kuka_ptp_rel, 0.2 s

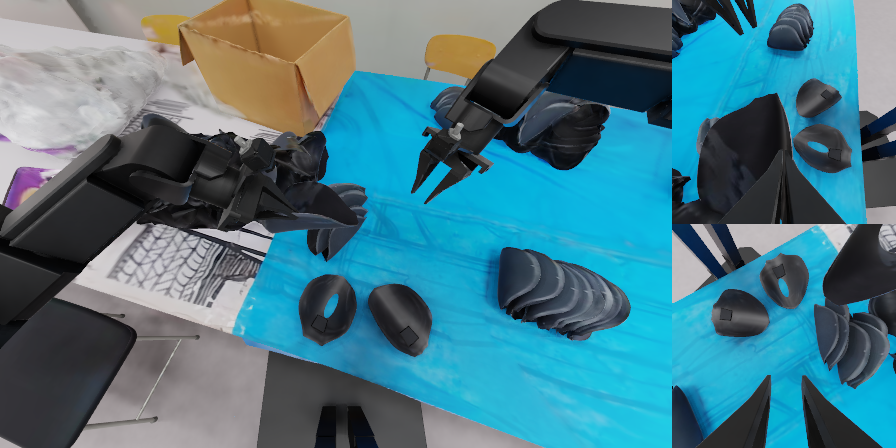R joints -83 41 91 -93 -54 77 28, 454 -125 261, -33 40 -86, 75 67 2, 25. L joints 32 -47 -39 115 71 -47 -59, 407 95 267, -4 -78 -62, -100 8 -4, 2. Torso joints 42. Base. Camera 216 25 569, 50 0 -87, 0 -100 0

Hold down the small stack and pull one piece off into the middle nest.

R: PTP_REL {A1 -0.04, A2 0.00, A3 0.00, A4 -0.19, A5 0.00, A6 0.08, A7 -0.14}
R: GRIP(25.7)
L: PTP_REL {A1 -1.99, A2 2.07, A3 -0.02, A4 1.13, A5 -6.41, A6 -4.38, A7 1.75}
L: GRIP(0.0)
